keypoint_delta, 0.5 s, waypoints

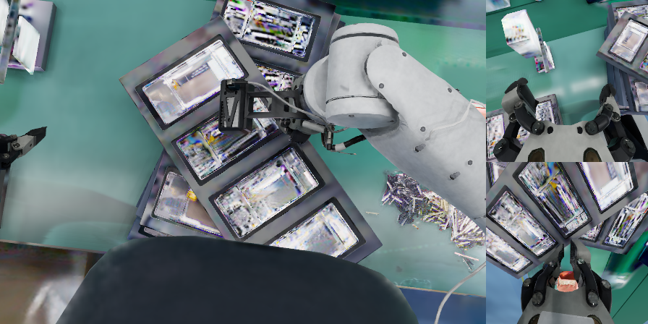R 60 846 215, -30 95 6, 4 -5 100, 11. L -344 821 216, 28 60 75, 93 2 -36, 120. Camera 1056, 0 99 17, 100 0 0

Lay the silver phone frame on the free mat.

R362512538567511502540511487
